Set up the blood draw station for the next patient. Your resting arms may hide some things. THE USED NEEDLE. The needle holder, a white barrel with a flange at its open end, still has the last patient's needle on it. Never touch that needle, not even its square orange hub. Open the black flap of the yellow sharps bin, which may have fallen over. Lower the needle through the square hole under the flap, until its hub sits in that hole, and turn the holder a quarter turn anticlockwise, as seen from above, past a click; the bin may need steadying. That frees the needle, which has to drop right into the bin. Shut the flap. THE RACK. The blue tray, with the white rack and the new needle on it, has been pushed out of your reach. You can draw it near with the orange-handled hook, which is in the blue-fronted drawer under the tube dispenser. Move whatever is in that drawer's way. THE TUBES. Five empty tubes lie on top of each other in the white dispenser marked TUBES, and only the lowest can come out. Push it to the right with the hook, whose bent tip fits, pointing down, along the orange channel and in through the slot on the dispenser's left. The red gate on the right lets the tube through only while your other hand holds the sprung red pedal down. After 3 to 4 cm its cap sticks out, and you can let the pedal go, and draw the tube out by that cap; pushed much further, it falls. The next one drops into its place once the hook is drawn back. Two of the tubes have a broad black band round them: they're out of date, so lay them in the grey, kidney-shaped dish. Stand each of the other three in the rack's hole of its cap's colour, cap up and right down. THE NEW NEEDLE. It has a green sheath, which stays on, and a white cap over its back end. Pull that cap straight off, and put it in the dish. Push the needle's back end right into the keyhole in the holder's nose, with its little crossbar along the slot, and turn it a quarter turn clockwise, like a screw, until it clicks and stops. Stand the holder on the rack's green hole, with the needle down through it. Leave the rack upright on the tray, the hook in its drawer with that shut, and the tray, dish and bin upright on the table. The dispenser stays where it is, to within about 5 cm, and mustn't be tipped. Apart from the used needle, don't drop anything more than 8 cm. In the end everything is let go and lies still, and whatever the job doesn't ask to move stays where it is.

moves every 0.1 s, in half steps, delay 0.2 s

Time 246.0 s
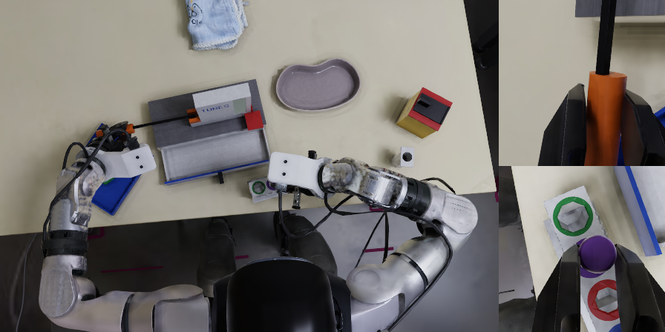C582 R511708273435576507512502599016e578673255 L440712302524567571514570430018e430674225

hold
hold
hold
hold
hold
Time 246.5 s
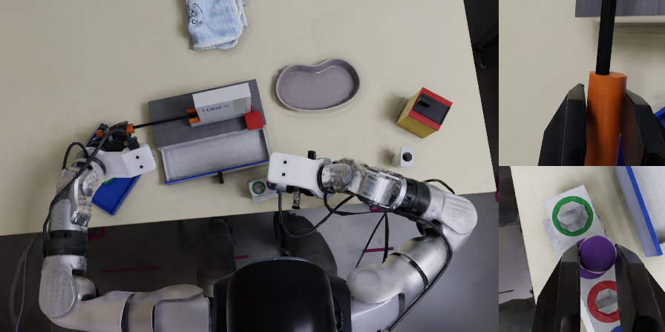C582 R511708274435575507512501599016e578674255 L440712302524567571514570430018e430674225

hold
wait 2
R500502500500500500514
R500500500500500500513
R500500500500500500510
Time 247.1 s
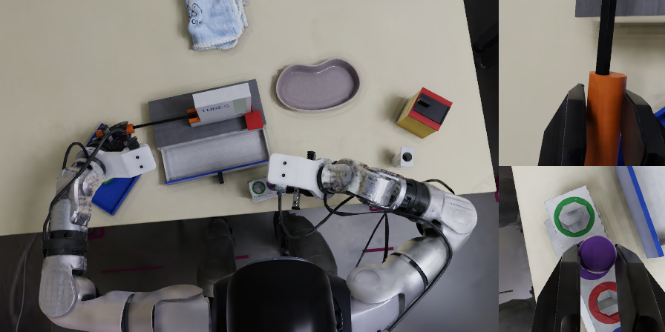C582 R511709273435575507511501599018e578674255 L440712302524567571514570430018e430674225

hold
hold
hold
hold
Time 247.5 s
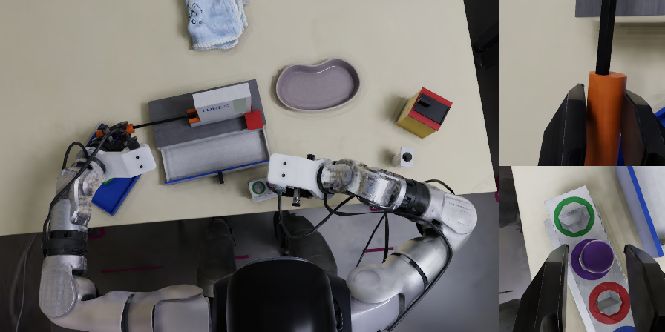C582 R511709273434575507511501599028e579674254 L440712302524567571514570430018e430674225

hold
R508490499
R516482497
R518462499
R516448497498500504500
R508450505489506507500
R499458510483512511500
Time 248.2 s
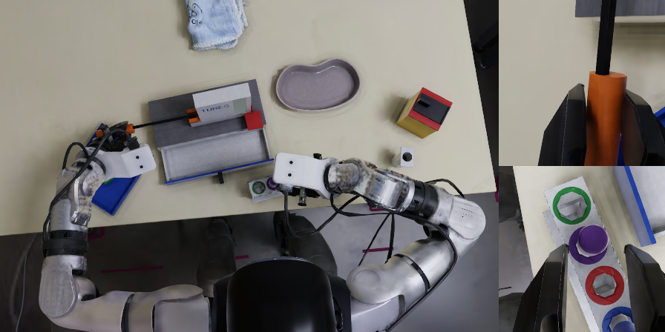C582 R514703274435575508512500599028e580671253 L440712302524567571514570430018e430674225

R489478521475518518500
R486492527470522522500
R484500531468526524500
R484500533468526524500
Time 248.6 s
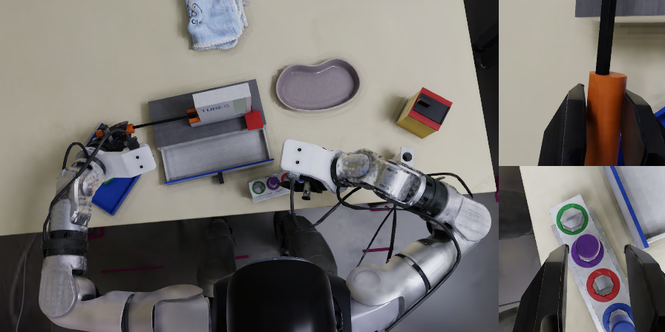C582 R513699276429570504519514597028e580670254 L440712302524567571514570430018e430674225

R484500533468526524500
R486500533468526524500
R486500533468524524500
R484498533468524524500
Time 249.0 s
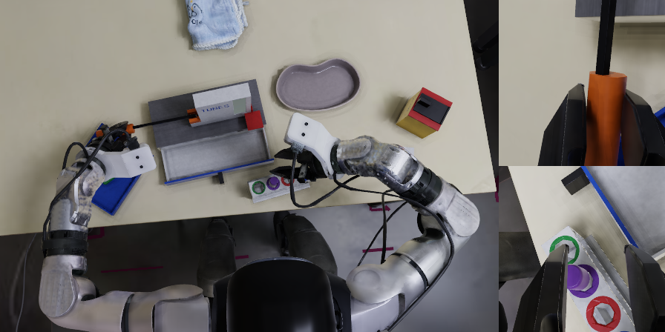C582 R511700281421561503531535588028e578674255 L440712302524567571514570430018e430674225

R484498533468526526500
R484500531468526526500e482534503
R484496533470526526500
R486494533470524524500
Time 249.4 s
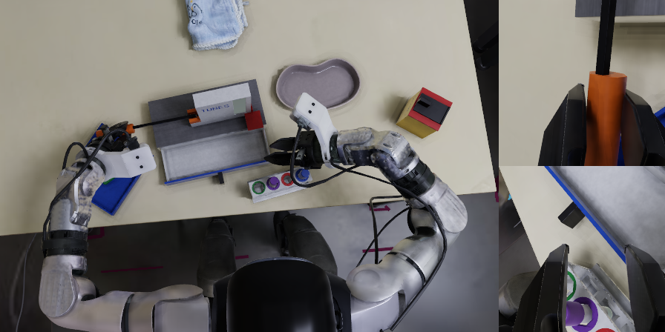C582 R508702286414551505536553576028e576678255 L440712302524567571514570430018e430674225

R488494533468524524500
R486496531468524526500
R486494533468524526500
R486494533470524526500e468538498
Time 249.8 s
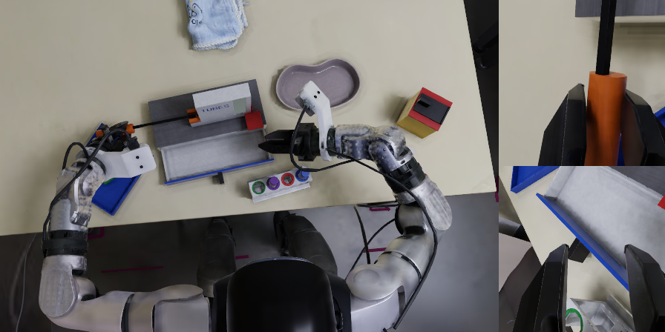C582 R506703291409541510538571559028e572684256 L440712302524567571514570430018e430674225

R484496533470524526500e464542498
R488496533470524526500
R492502536470526522500
R488502531468524526500
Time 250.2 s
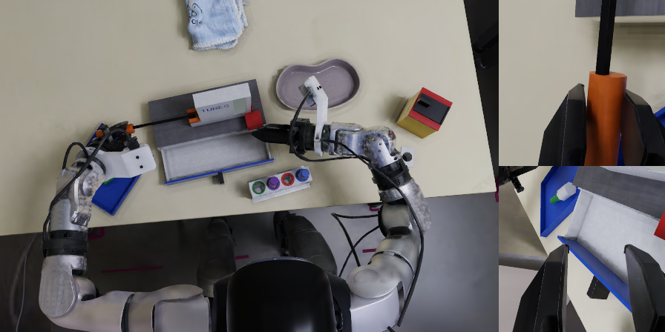C582 R502704298406529518533587536028e566690255 L440712302524567571514570430018e430674225

R486504529472522524500
R488508527477520521500e460528495
R491518517485512515500e460526493
R497528510491506507500
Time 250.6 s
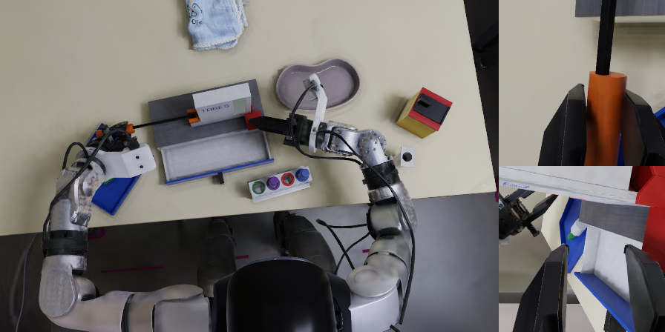C582 R500706302406521527526595517028e563694255 L440712302524567571514570430018e430674225

R504536506
R498540500
R496530498
R494516498
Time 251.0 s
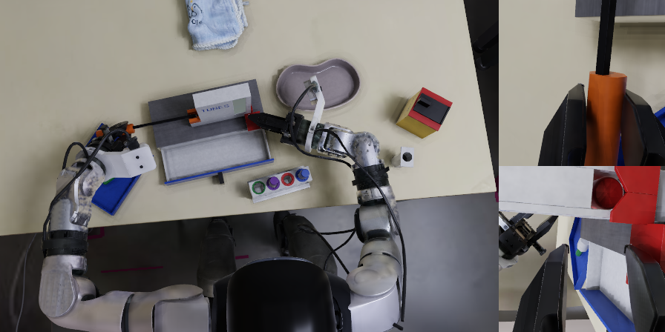C582 R500710305406516530521597511028e558697254 L440712302524567571514570430018e430674225

R494508496 L508500503
R494508496 L516498503
R494508496 L528500506
R494508496 L534500508
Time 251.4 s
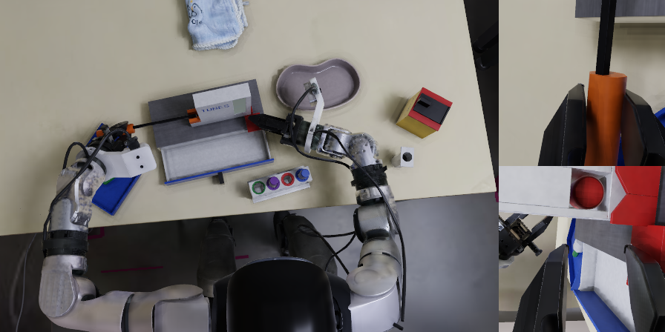C582 R500712305406515530520597511028e558697254 L441712302524567571514570430018e430674226

R494508496 L536502508
R494508496 L536502506
R494508496 L536500506
R494508496 L530500508
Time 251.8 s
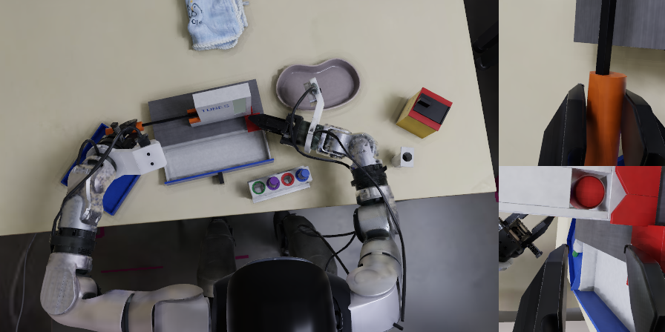C582 R500712305406515531520597511028e558697254 L446712303524567570515569429018e430675226

R494508496 L526500506
R494508496 L518500503
R494508496 L518500503
R494508496 L520500505
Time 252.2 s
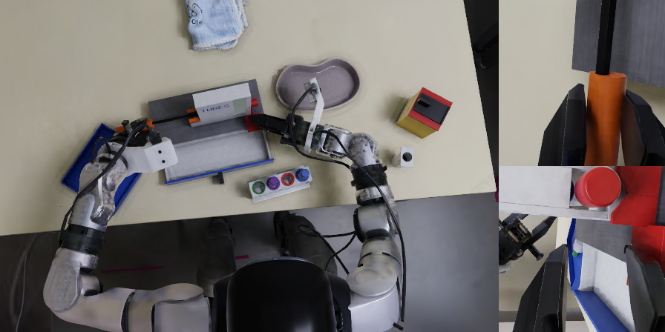C582 R500712305406515531520597511028e558697254 L450712304524567571515569429018e431676227

R494508496 L522500505
R494508496 L522500503
R494508496 L516500503
R494508496 L510500501
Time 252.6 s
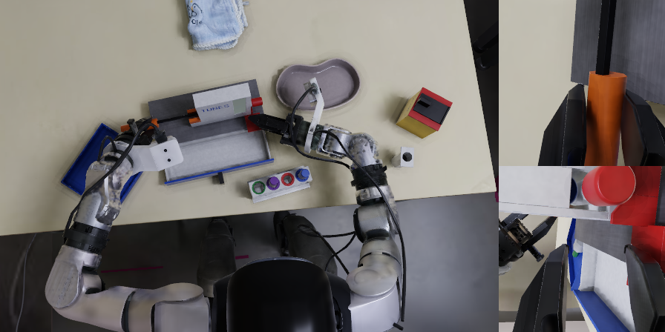C582 R500712305406515531520597511028e558697254 L453712304524567571515569429018e431677228

R494508496 L506500500
R494508496 L506500500
R494508496 L506500500
R494508496 L506500500
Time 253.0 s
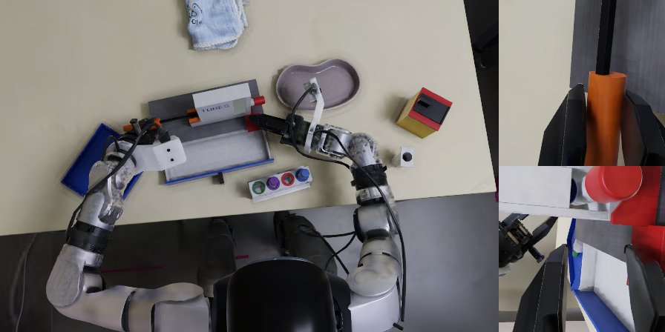C582 R500712305406515531520597511028e558697254 L454712304524567571515569429018e431677229

R496508496 L506500500
R494508496 L506500500
R494508496 L506500500
R494508496 L504500502
R494508496
R494508496
R494508496
R494508496
